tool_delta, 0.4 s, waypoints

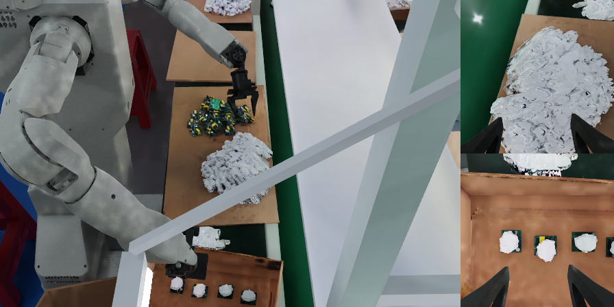R -108 1233 751, 5 90 44, 99 0 -12, 53. L 53 1223 1370, 14 61 -78, -98 0 -17, 62. Camera 1386, 0 72 69, 100 0 0

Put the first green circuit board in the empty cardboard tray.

R499502499500500499501 L500500500500500500501
